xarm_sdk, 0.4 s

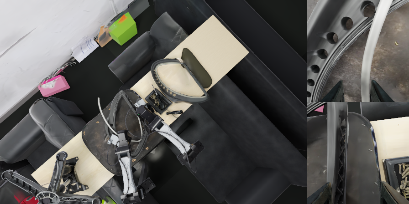R 474 -134 202, 58 8 -81, 3 -100 -8, 51. L 368 93 141, 21 11 -97, 53 -85 2, 29. Camera 373 -160 1466, 6 -5 -100, -60 -80 0
right.set_servo_cartesian([473.5, -134.1, 201.9, -174.1, -35.4, -1.9])
right.set_gripper_position(440)
left.set_servo_cartesian([367.9, 93.4, 141.4, 178.8, -13.8, 32.5])
left.set_gripper_position(248)

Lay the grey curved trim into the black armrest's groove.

right.set_servo_cartesian([519.7, -104.7, 200.1, -171.8, -39.4, -4.6])
right.set_gripper_position(431)
left.set_servo_cartesian([374.3, 89.1, 147.4, 177.4, -14.8, 32.8])
left.set_gripper_position(241)
